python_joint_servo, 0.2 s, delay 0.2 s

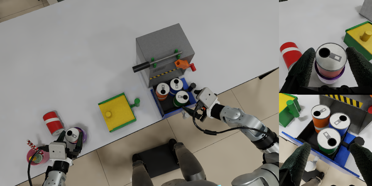R joints -3 -58 0 -28 63 52 5, 301 -166 122, 67 43 -60, 53 -85 -1, 69. L joints 2 59 23 -1 -35 32 -42, 324 288 118, 84 -36 -42, -39 -92 -1, 52. Camera 175 81 869, 28 -10 -96, -33 -94 0
right.servo_j([-0.055, -1.005, -0.002, -0.497, 1.093, 0.908, 0.087])
right.gripper.move(0.069)
left.servo_j([0.039, 1.030, 0.399, -0.019, -0.613, 0.554, -0.732])
left.gripper.move(0.052)

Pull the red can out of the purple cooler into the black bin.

right.servo_j([-0.093, -1.051, -0.006, -0.511, 1.066, 0.850, 0.275])
right.gripper.move(0.070)
left.servo_j([-0.014, 1.144, 0.393, -0.132, -0.704, 0.646, -0.871])
left.gripper.move(0.011)
